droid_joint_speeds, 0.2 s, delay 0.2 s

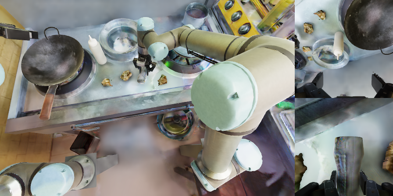R joints 108 -60 93 -116 -84 41, 521 -27 47, -16 6 -99, 38 93 0, 44. L joints 83 -109 111 -133 -104 16, 498 380 427, 60 -30 -74, 45 89 0, 88. Camera 74 12 774, 35 -5 -94, -13 -99 0

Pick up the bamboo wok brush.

[0.00, 0.03, 0.00, -0.03, 0.00, 0.00, 0.95, 0.00, 0.00, 0.00, 0.00, 0.00, 0.00, 0.00]
